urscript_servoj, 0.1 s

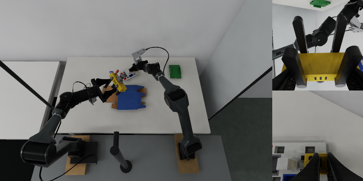R joints 22 135 -109 17 29 -25, 556 -3 67, 53 36 -77, 56 -83 0, 14. L joints -7 64 -37 90 -51 108, 271 117 271, 53 -81 -24, 84 54 0, 68. Camera -160 -27 1014, 48 1 -88, 3 -100 0
servoj([0.3804, 2.3648, -1.9082, 0.2925, 0.5076, -0.4298]) # right
rq_move(218) # right
servoj([-0.1289, 1.1176, -0.6440, 1.5668, -0.8948, 1.8876]) # left
rq_move(71) # left

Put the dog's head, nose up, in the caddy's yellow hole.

servoj([0.3810, 2.3594, -1.8914, 0.2925, 0.5023, -0.4270]) # right
rq_move(255) # right
rq_move(146) # left
